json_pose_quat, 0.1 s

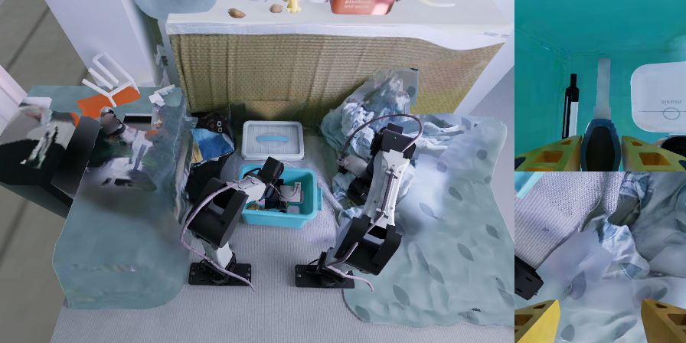R 204 -257 219, 1 -1 -100, 71 -71 1, 54. L 264 -43 33, 17 -50 -85, -97 5 -22, 24. Camera -188 47 994, 51 1 -86, 2 -100 0
{"right": {"position": [0.204, -0.257, 0.219], "rotation": [0.004, 0.923, 0.384, 0.001], "gripper": 0.054}, "left": {"position": [0.264, -0.043, 0.033], "rotation": [0.109, 0.641, -0.716, 0.253], "gripper": 0.024}}

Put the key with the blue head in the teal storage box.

{"right": {"position": [0.204, -0.257, 0.220], "rotation": [0.003, 0.923, 0.384, 0.002], "gripper": 0.053}, "left": {"position": [0.263, -0.042, 0.033], "rotation": [0.108, 0.643, -0.716, 0.249], "gripper": 0.022}}
